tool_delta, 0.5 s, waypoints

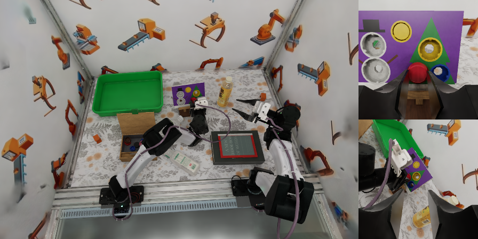R 226 672 481, -89 -4 45, 39 -57 72, 36. L 61 848 636, -18 -13 98, 98 -1 18, 28. Camera 950, -2 85 52, 100 2 0

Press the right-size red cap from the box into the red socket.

R500500500500500500501 L498500502498500501494
